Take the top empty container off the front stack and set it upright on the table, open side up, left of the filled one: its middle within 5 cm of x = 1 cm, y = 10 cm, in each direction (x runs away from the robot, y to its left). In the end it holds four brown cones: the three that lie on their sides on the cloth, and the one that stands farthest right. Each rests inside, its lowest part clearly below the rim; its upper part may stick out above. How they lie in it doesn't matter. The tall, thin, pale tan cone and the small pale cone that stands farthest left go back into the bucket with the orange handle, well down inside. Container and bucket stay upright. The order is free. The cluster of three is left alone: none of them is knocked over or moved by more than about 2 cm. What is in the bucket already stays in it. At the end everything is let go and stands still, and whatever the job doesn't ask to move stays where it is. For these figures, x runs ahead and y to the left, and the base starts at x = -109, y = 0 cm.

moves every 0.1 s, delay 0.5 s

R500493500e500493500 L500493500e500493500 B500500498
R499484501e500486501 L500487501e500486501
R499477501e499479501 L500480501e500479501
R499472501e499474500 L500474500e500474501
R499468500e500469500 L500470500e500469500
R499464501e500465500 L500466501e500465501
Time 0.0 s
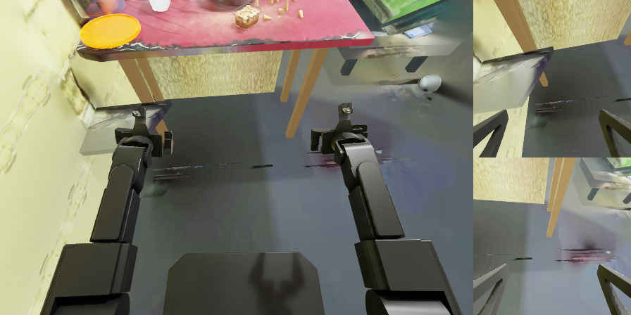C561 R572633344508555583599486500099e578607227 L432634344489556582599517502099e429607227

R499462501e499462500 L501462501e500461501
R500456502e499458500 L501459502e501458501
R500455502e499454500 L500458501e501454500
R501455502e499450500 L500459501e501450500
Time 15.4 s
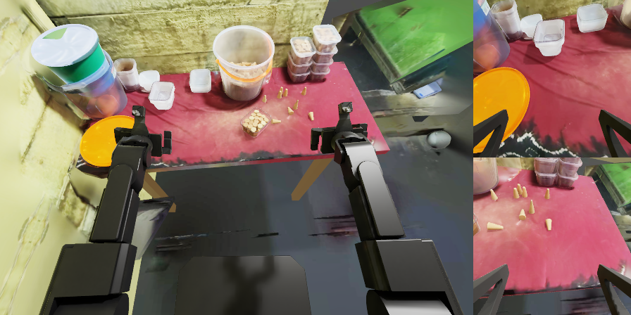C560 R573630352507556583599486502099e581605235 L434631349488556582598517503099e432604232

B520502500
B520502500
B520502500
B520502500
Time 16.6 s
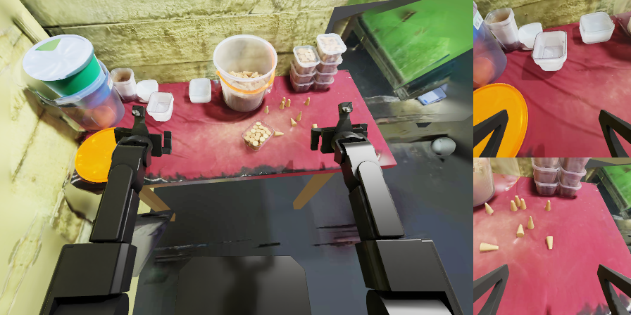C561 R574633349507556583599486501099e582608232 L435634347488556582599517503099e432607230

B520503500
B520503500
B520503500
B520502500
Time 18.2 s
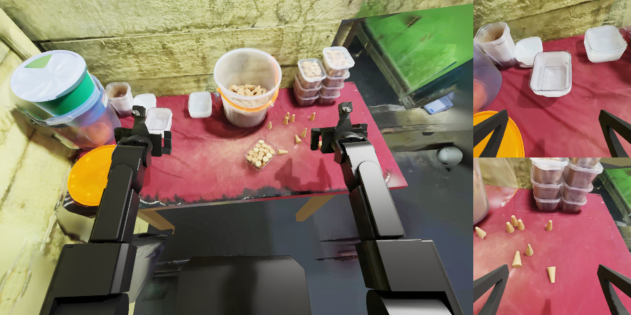C561 R572633349507556583599486501099e580608232 L434634347488556582599517502099e430607231

B521503500
B521503500
B520502500
B520502500
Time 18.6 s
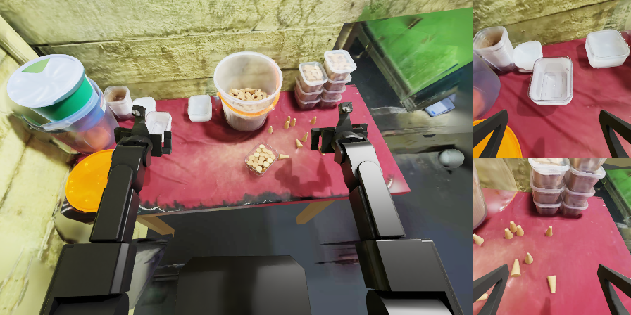C561 R573634349506556583599486502099e583608232 L434635345487556582598517504099e433608228

B520502500
B520503500
B520503500
B520503500
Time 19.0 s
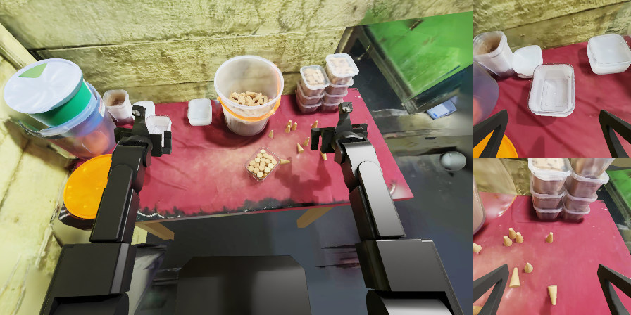C562 R571634348506556583599486503099e581609231 L433635344487556582598517504099e432609227

B521503500
B521502500
B521502500
B521502500
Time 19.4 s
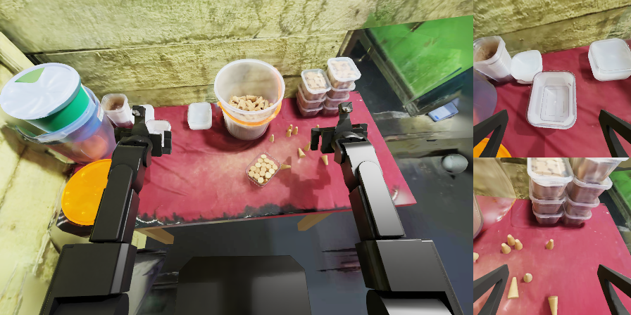C560 R569633348506556583599486502099e578608231 L430634345487556582598517504099e428607228

B520503500
B520503500
B520503500
B520503500
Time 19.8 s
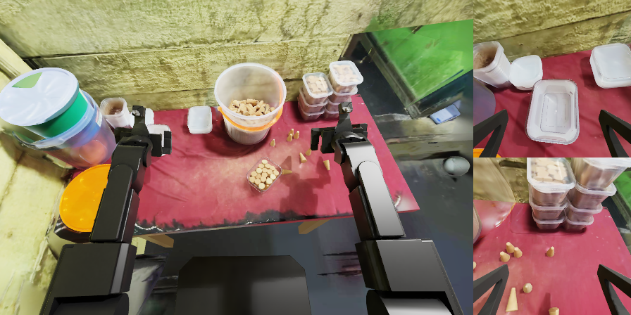C561 R571629347507556583599486502099e580604230 L432630345488556582598517503099e430604228

B520502500
B515502500
B511502500
B506501500
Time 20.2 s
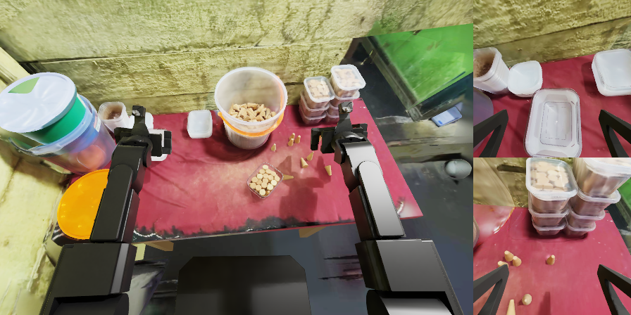C560 R571628352507556583599486502099e580603235 L432630349487556582598517504099e430603232

hold
hold
hold
L498500497494501498500
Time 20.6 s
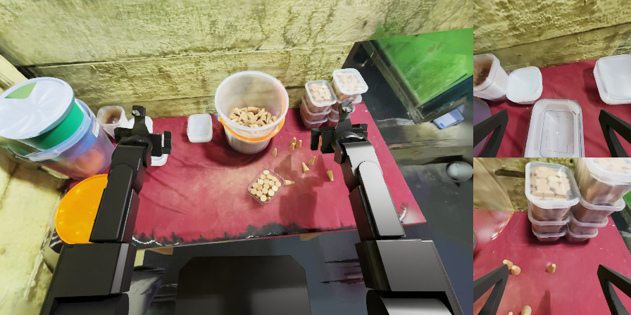C560 R574631350507556583599486501099e582606233 L436632349488556582599517503099e433606231

L496502493487501495500
L494499495483502493500
L488492500482501494500
L488490503484501495500
L492496502485501494500
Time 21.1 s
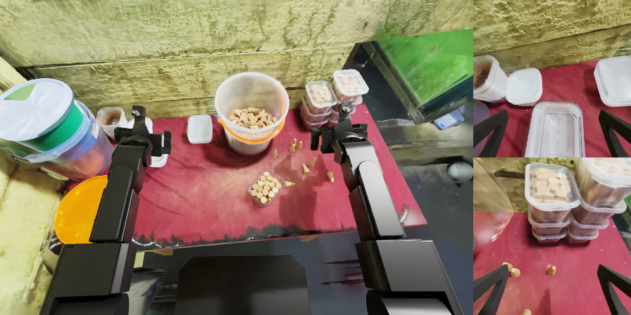C561 R572632348507556583599486502099e581607232 L434635345488560579599516502099e430606230

L493510500489501496500
L492521501493500498500
L494519498495499498500
L496509499497499499500
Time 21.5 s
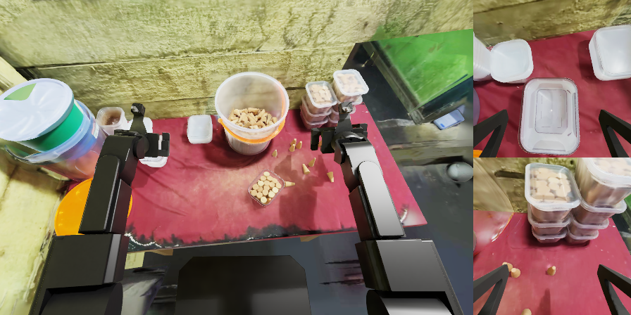C561 R572632348507556583599486502099e581607232 L433636342498580560600505496099e428605234

L497499502
L497498502
L497498502
L497499501
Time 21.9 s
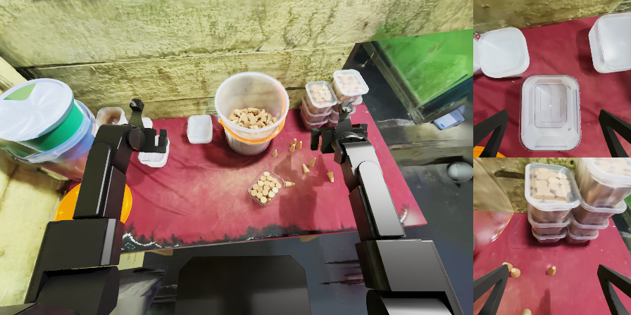C561 R572632348507556583599486502099e581607232 L432642341503587550600500494099e426604238

L497498501
L498499501
L498499501
hold
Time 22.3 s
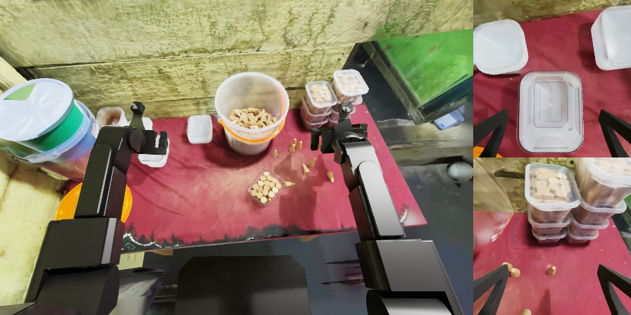C561 R572632348507556583599486502099e581607232 L432642341503587550600500494099e426604239

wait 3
L499506500
L498513500
L498516499
L499515499
L500511499
L501509499
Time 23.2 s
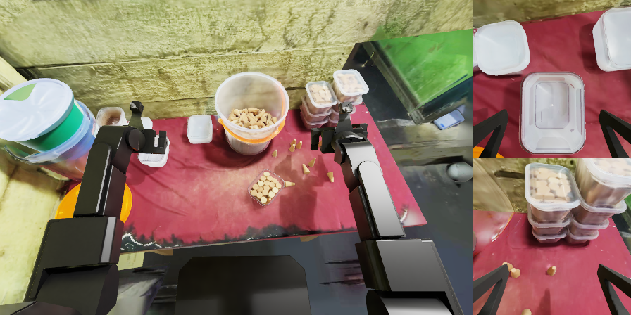C561 R572632348507556583599486502099e581607232 L432642342503586550600500495099e426603239

L502504500500501500495
L502502500500501500495
L501500500500501501495
L501500500500501501495
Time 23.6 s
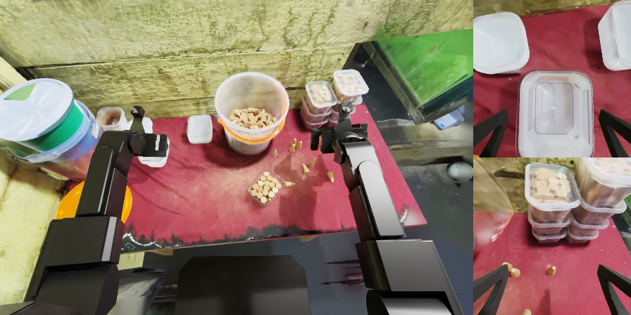C561 R572632348507556583599486502099e581607232 L431647342503587550600499495099e426603239

L502500500500501501495
L502500500500501501495
L502500500500500500495
L502500500500500500495
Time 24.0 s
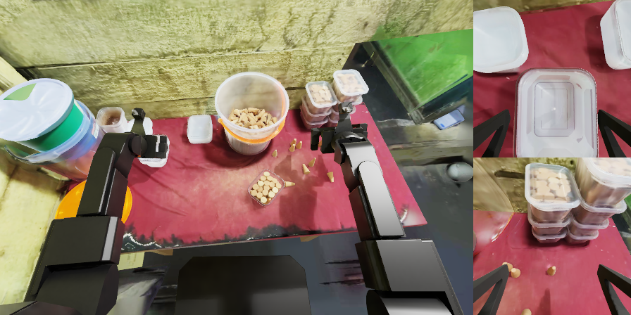C561 R572632348507556583599486502099e581607232 L431648342503587550600499495094e425603239

L502500500500500500495
L502500500500500500495
L502500500500500500495
L502500500500501500495
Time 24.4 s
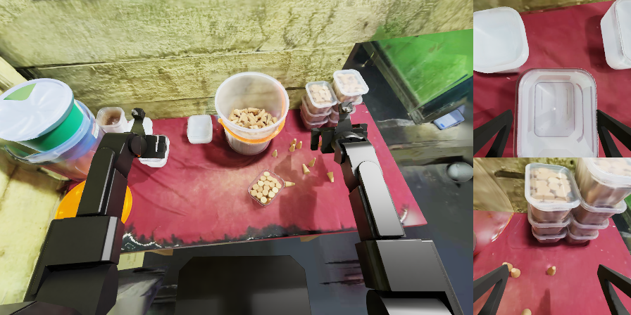C561 R572632348507556583599486502099e581607232 L431648342503587550600499495087e425603239

L502500500500501500495
L501487500500500500508
L501475499
L503460499
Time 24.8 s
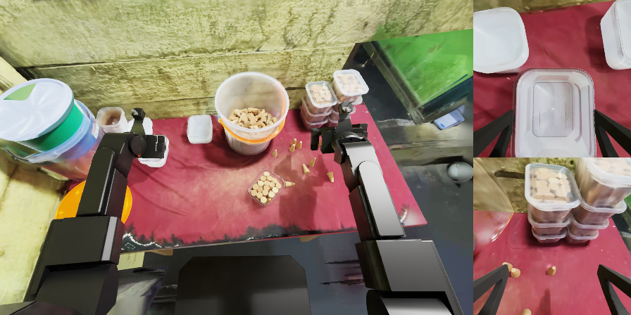C561 R572632348507556583599486502099e581607232 L431648342503587550600499495083e425603239

L504449500503500500500
L519453490504503500500
L533462480504506499500
L549479468503512499500
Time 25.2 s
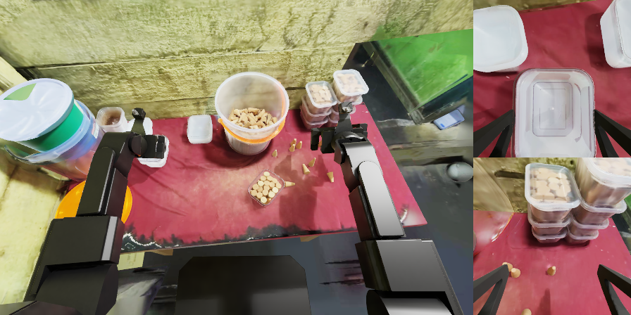C561 R572632348507556583599486502099e581607232 L431646341503588547600500494083e425603239

L562495460501517499500
L564504458501520499500
L559505461502521499500
L556512461501520499500
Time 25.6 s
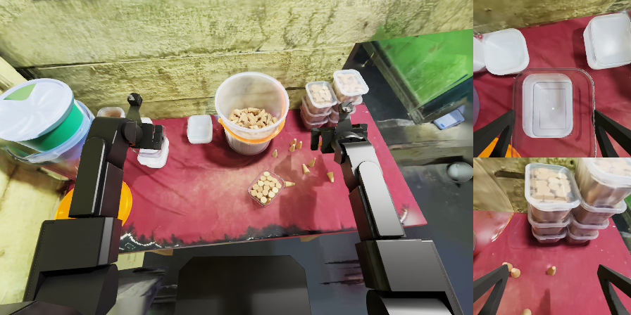C561 R572632348507556583599486502099e581607232 L436629338503587549600501491083e426604237

L556517461500520499500
L552526464499518499500e502500484
L545532468500515500500e502500487
L529537476499510501500
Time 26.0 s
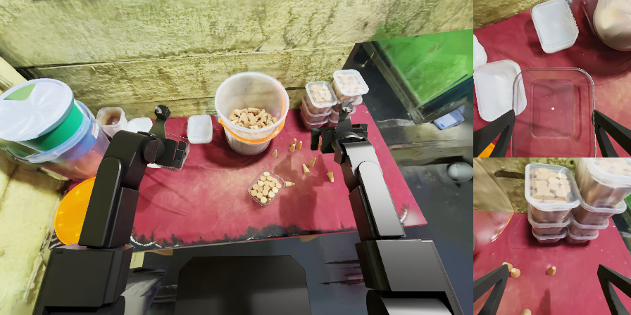C561 R572632348507556583599486502099e581607232 L459631324516587547594501466083e430606227

L515543481497505501500
L505536489497502501500
L503528492497501500500
L502515495
